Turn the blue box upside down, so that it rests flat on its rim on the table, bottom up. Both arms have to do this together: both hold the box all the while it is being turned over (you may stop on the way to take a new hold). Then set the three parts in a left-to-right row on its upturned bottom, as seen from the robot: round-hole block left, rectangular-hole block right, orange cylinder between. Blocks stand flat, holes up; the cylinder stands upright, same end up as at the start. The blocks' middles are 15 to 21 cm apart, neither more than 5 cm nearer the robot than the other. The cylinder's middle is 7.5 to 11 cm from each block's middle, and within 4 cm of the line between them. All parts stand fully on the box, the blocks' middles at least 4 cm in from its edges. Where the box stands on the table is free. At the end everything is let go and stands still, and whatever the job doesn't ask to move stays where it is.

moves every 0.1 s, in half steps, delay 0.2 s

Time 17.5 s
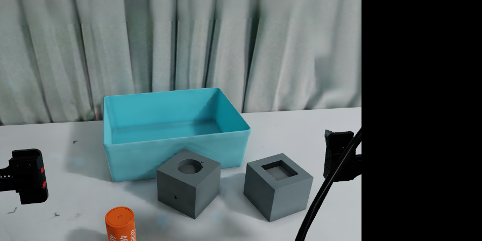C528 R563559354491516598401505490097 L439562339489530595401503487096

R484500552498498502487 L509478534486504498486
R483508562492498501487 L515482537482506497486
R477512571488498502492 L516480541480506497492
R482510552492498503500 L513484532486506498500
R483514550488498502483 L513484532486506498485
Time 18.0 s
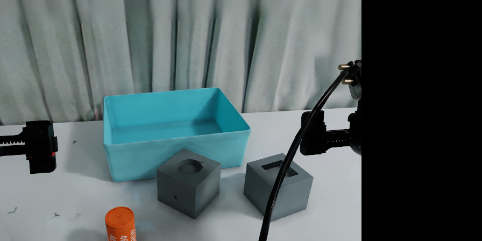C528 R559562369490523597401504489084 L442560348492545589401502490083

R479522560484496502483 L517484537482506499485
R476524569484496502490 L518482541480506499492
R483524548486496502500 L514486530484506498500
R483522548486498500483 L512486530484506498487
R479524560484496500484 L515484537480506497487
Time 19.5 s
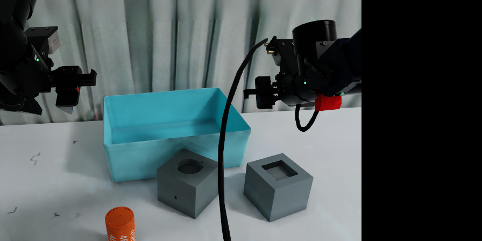C528 R545573411484552584402498482041 L450559369503582557400504500048

R483534544484498502500 L516492529480508497500
R480536556484498502500 L517490535478508497500
R477540559482496501500 L519494539476508498500
R483538544484496500500 L516496527480506499500
R485536534486498500500 L515496522484506498500
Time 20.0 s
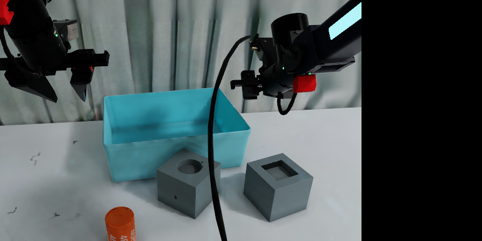C528 R541577426482560578402495481041 L453558378506591542400505503048

R487534532488498500500 L515494524486506498500
R488532529490498501500 L515496524486506498500
R489530523490498501500 L512498518488504498500
R491526519492500499500 L510496514490504499500
R492524513492500499500 L508496513492504499500
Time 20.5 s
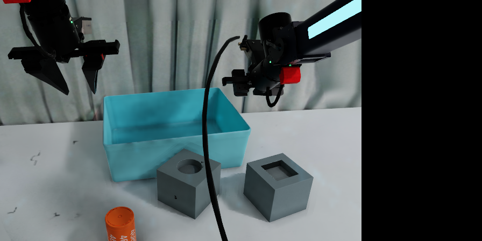C528 R538581435480566573402494479041 L455558384508595530400507506048

R494524511494500499500 L510498512494504499500
R494524511494500501500 L509498509494504499500
R494524511 L508496511494504499500
R494524511494500499500 L508498511494504499500
R495522507 L507500507494502499500
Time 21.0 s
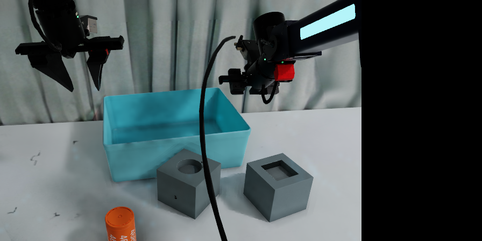C528 R537583439480568571402493479041 L456558387508596525400507506048

R498522502 L506500503
R498520500 L504500501
R498518500 L504500503
R498516500 L506498503
R498518500 L506498503
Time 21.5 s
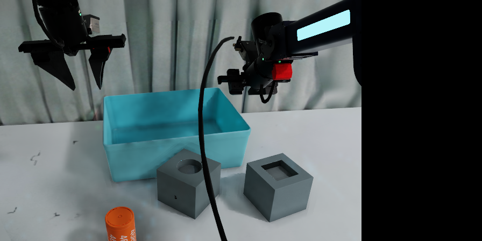C528 R537584441481569570402493480041 L457558388508597522400507507048

R498514500 L504500503
R500506500
hold
hold
hold
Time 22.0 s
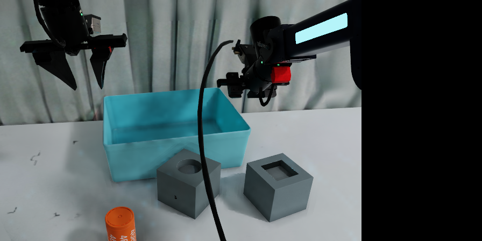C528 R536586440481570569402493479041 L457558388509597522401508507048

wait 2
R480506499496500499500 L507492495
R460512498490500499500 L512484490
R464536495486498498494 L509486491
R485556492484500496494 L505488495
R507564493486502496500 L500490498
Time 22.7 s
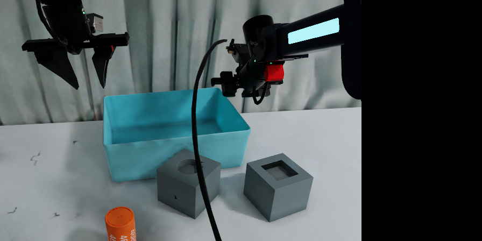C528 R533586441480571568402493479041 L459557388509597521401508508048

R513560496490502497500 L498492500
R508540499 L498492500
R506530503 L498492500
R503512505500502500465 L498492500
R504506503500502500465 L498494500
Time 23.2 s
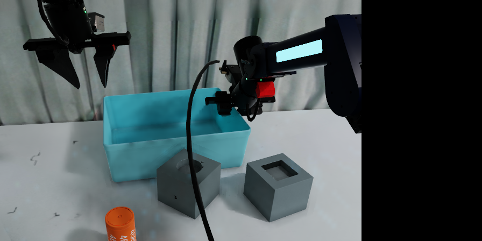C528 R530599440481577561403493479035 L459557387509597521401508508048

R504502499498502500479
hold
hold
hold
R502482500
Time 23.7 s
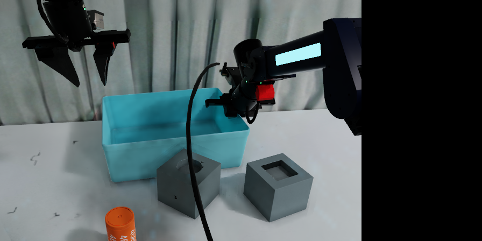C528 R531600440481577561402492479003 L459556387509597522401508507048

R502464500
R502440500
R502418500504502503498
R497426504506502503498
R493414505509504507498
R494402501508504511498
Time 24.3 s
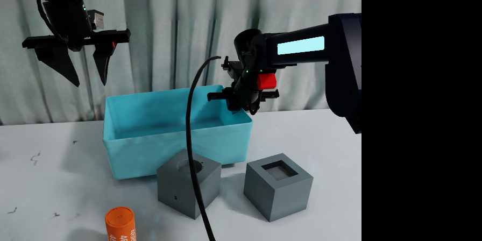C528 R533595438486580558402496482003 L459556387509597522401508507048

R494400499508506511498
R495394495508506513498
R498394488508508511498
R497422492506506511498
R497436477508506511498
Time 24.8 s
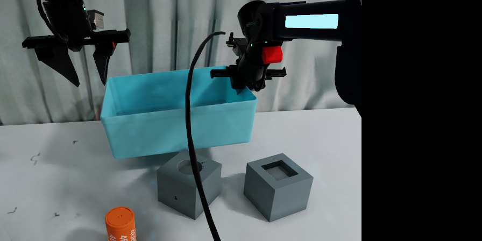C528 R535580436488580559401496486003 L459556387509597522401508507048

R498448457506508511498
R498454443508510511498
R494454447514510512498
R490462458516508514498
R492472456514508512498
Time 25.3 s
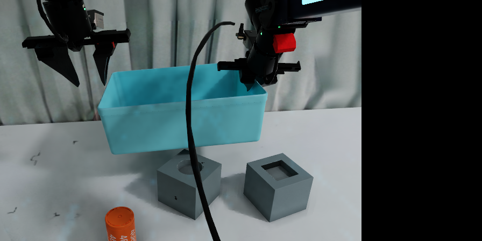C528 R538574423493581558400496493003 L459556387509597522401508507048

R493476450514510512498
R492474456514510512498
R490470456514510512498
R491466452514510514498
R493466454514510512498
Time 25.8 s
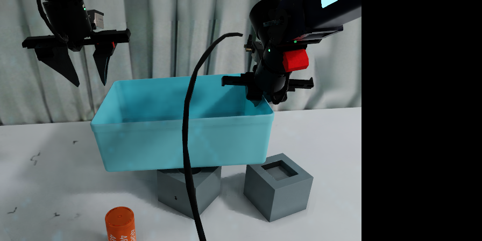C528 R539577407496581559400496499003 L459556387509597522401508507048

R490462456514508512498
R490460460514508512498
R491460466512508514498
R489462478512508514498
R490462484512506512498
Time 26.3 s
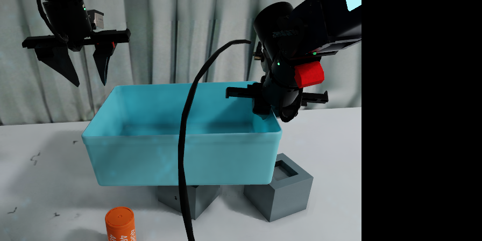C528 R540576392499580560400495505003 L459556387509597522401508507048

R489462490513506510498
R489464494513504510498
R488468496512504512498
R490468499510504512498
R490466501510504512498
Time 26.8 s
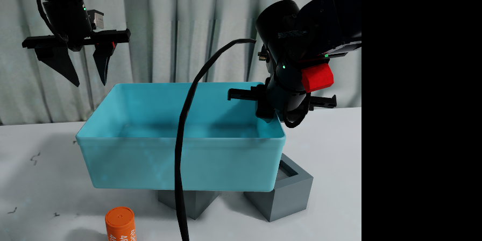C528 R541574385500580560400495508003 L459556387509597522401508507048

R490466501512504512498
R488470498511502510498
R487470504511502510498
R488470510511502510498
R490472513510502512498
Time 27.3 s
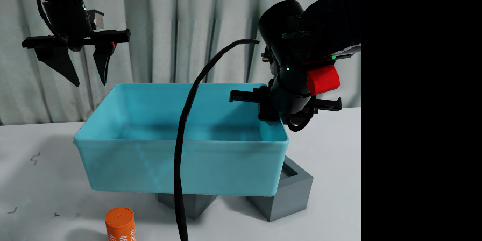C528 R541573382501580561401494509003 L459556387509597522401508507048

R490472513511502510498
R488472512510502512498
R488472514510502512498
R488476512509500509498
R491484509505500507498
R495490505
